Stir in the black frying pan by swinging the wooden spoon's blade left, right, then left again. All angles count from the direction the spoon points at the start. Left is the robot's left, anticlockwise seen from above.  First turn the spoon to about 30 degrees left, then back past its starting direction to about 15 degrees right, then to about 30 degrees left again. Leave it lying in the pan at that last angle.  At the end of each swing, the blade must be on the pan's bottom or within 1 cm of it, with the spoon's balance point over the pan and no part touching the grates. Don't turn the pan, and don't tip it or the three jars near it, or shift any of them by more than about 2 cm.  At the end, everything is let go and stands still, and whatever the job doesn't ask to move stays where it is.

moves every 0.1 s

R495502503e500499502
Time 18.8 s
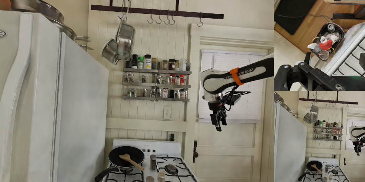C500 R628551409530595497422523442087e639479294

R481506512503500501500e498497509
R459513525507499502500e496495518
R432521536511499504500e492492529
R405530541513499507500e487490540
R382538540514499510500e480489548
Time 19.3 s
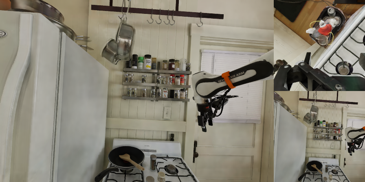C500 R608556419525596510422526443087e637477302

R364544534514500513500e473490553
R401533521509501510500e478493540
R395535512508501512500e473496540
R385536504508501516500e469498539
R365539493508501520500e462500540
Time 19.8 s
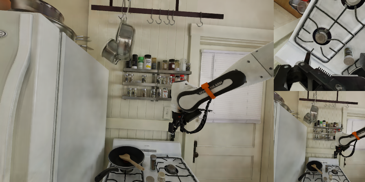C500 R564571425509597525419521445087e629475316

R399530490504501514500e469501531
R402532481502502514500e466503529
R407530477501503515500e466504526
R406529471500503517500e465506523
R417527469499502514500e467506520
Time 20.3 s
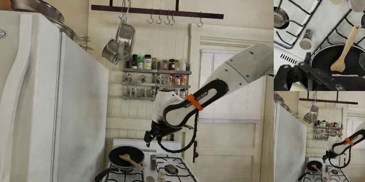C500 R530582416492595528416509446087e618475325

R441519477498502510500e475505515
R466510490499502506500e485504510
R484502500499502504500
R493498503500502502500
R496496504
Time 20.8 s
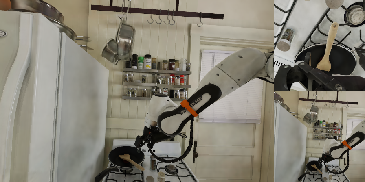C500 R516588410484595528416502446087e612477328

R496497502
R496497502
R497498501
R498500501
hold
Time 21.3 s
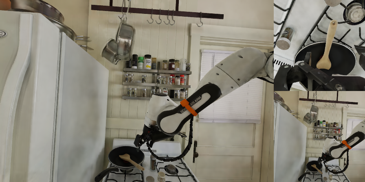C500 R515587410484595528415501447087e612477328

hold
hold
hold
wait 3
R498512502497500499495
R495524504494501497495
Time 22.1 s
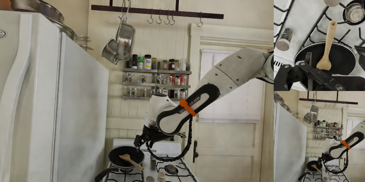C500 R515588410484595527414500448084e610477330

R493537507492501495490
R491546510491501494494
R491542511492500494500
R492544511491500493494
R493544511491500493494
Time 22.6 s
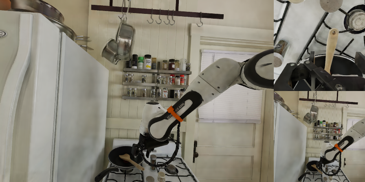C500 R512603412490598517413500451072e600482338

R494538510492500494495
R495535510494500496500
R496533510495499497500
R499526508497499498495
R499520507498498498495
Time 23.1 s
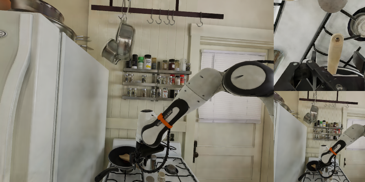C500 R510616414495599511412500453066e592488345

R500512505
R500506505
R500502504500498500460
R501500504500498501460
R501499503500498501460
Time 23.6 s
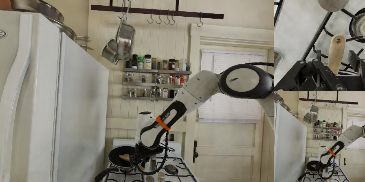C500 R510619415495599510412501453048e590489347

R502499503500498501460
R502499503500498501460
R501500502500499501465
R501500500500499500474
R500500499500499500476
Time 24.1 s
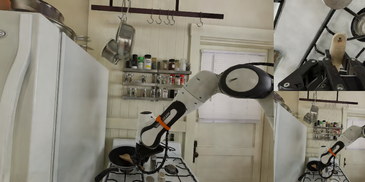C500 R510619416495599510413501451023e590489347

R499500498500499500477
R500500499500500500477
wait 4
R501491499498500499490
R501481499497500498490
R501475499494500497490
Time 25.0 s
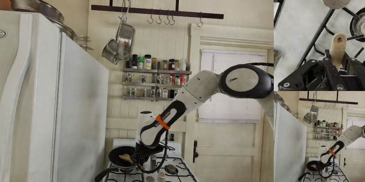C500 R510618416495599509413500451023e591489347

R501471498492500495490
R502474498492500495490
R501480497492500495490
R501487497494500496490
R501492497496500497490
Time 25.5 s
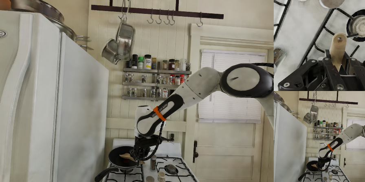C500 R510611416499600502412500452023e592489347

R501495498497499498490
R501497498
R501497498
R501497498
R500498499
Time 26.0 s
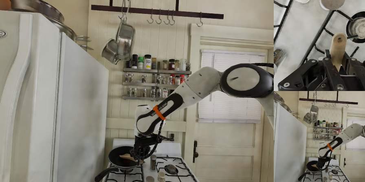C500 R510610415501600500413500451023e592489347

hold
hold
hold
hold
R503500504500497500490
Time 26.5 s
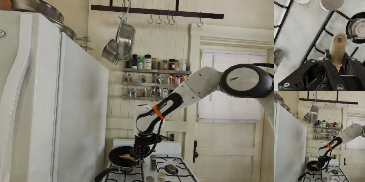C500 R510610415501600499413501450023e592489348

R506499507500493500490
R513498515500486500490
R518498520500480500490
R522498524500476500490
R524499525501475500490
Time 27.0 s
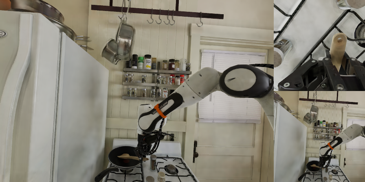C500 R516610421501600499425500434023e593489350

R524500524501474500490
R524501523501473500490
R520502518501477500490
R516503514501481500490
R509503508501488500490
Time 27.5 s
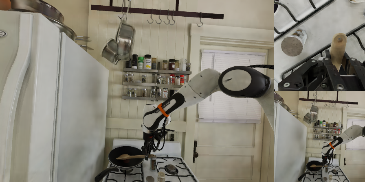C500 R524610429501600499447499415023e596489352

R504503504501493500490
R497501498502501500490
R493499495502506500490
R487498489502514500490
R482498484502521500490
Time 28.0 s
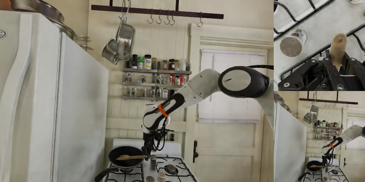C500 R523611428501600498444499417023e596489352

R478498480502526500490
R476498479502528500490
R477498479502529500490
R479498480502530500490
R480498480502530500490
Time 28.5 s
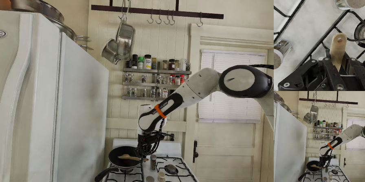C500 R514611420501600498420499440023e593489350

R481498480502531499490
R481498479502531499490
R481499479502530499490
R485500482502526500490
R489501486502521500490
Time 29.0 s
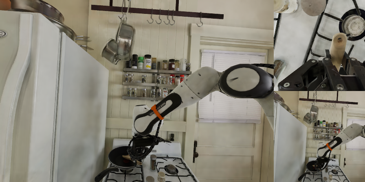C500 R507611411501600498405500469023e590489347

R495501493501514500490
R499502498501509500490
R504500504502502500490
R507498507502497500490
R512496512502488500490
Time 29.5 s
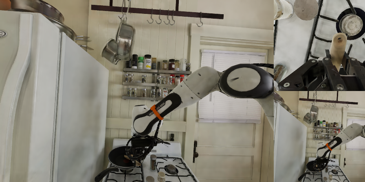C500 R506611411500600498404500474023e590489347

R517495517502481500490
R521495521502476500490
R524495522502474500490
R524495521502473500490
R524495519502473500490
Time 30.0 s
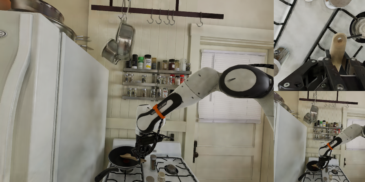C500 R513611419501600498416500446023e592489349

R524495517502472500490
R525495517502472500490
R525496516502472500490
R526497516502472500490
R520497510502480500490
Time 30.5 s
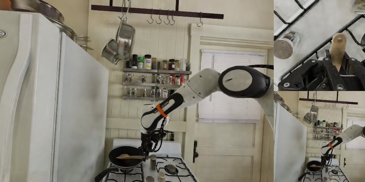C500 R520610426500600498439498421023e595489352

R517499506502484499490
R514501503502487499490
R510506500502490499490
R508509499502494499490
R506511499503497499490
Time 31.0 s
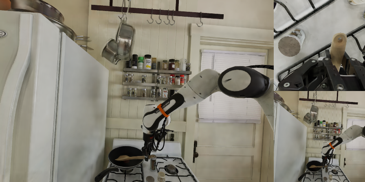C500 R523611428500600497449498414023e596489353

R505512500503498499490
R504514500503498500490
R504515500503498499490
R504516500503499499490
R504514501503499499490
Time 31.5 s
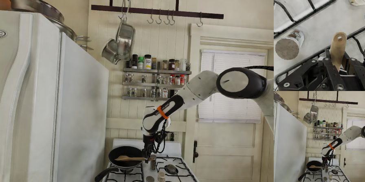C500 R523614428500600497450498414023e595490354

R504511501503499500490
R504508501504499500490
R504505501504499500490
R504504501503499500490
R504503501503499499490
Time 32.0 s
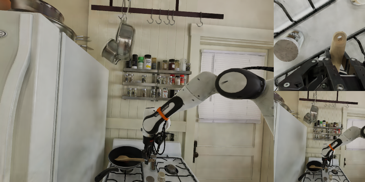C500 R523616428500600497450498414023e595491354

R504503501503499499490
R504503500503499499490
R503502499
R503500499
R502499498
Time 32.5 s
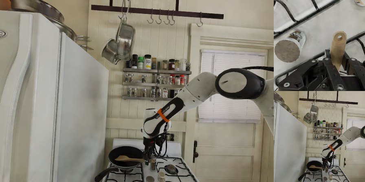C500 R524618428501600500452500413023e595491354

R501498499
R501497499
R501497499
R501497499
R500497499
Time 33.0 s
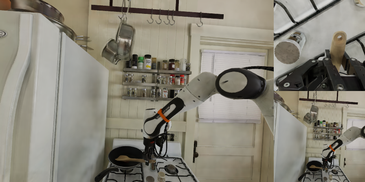C500 R525618428501600500451500413023e595490354

R500497500
R499497500
hold
hold
hold
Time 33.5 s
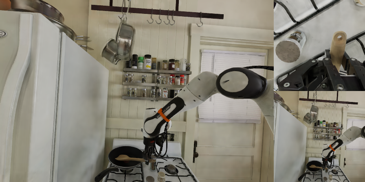C500 R524617428501600500451501413023e595490354

hold
hold
R500501500500500500524
R501502500500500500524
R501501500500500500524
R501500500500500500517
